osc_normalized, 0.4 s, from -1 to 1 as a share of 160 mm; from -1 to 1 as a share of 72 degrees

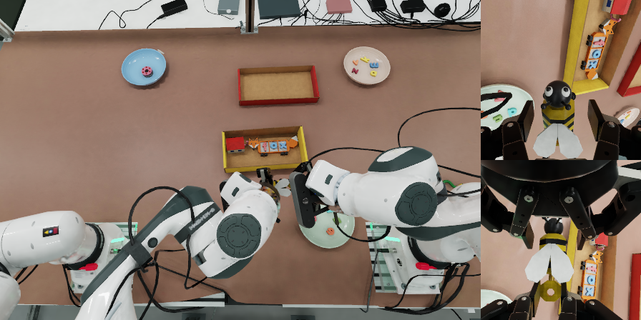R 152 -112 240, 29 37 -88, 91 19 38, 28. L 147 -50 232, 41 -24 -88, 91 16 38, 61. Camera -12 26 938, 33 2 -94, -1 -100 -2

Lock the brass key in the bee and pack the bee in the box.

[-0.004, -0.003, 0.001, 0.000, 0.000, 0.000, 1.00, -0.045, 0.030, 0.100, 0.000, 0.000, 0.000, -0.39]
